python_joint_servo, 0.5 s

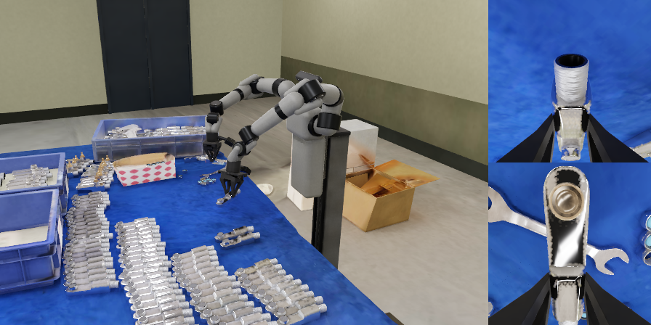R joints -62 76 -62 -117 -17 -24 -75, 372 -231 79, -1 -1 -100, 57 82 -2, 28. L joints -108 38 -115 -95 -2 -5 -48, 417 173 68, 18 15 -97, -61 80 1, 28. Camera 908 1703 787, -32 -88 -34, -94 34 0
right.servo_j([-1.082, 1.334, -1.084, -2.042, -0.296, -0.411, -1.305])
right.gripper.move(0.028)
left.servo_j([-1.876, 0.662, -2.000, -1.664, -0.029, -0.089, -0.842])
left.gripper.move(0.028)

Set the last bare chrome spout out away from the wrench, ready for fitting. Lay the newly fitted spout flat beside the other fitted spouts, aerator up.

right.servo_j([-1.176, 1.017, -1.215, -2.257, -0.180, 0.706, -1.356])
right.gripper.move(0.000)
left.servo_j([-1.733, 0.744, -1.960, -1.184, -0.672, -0.746, -0.321])
left.gripper.move(0.000)
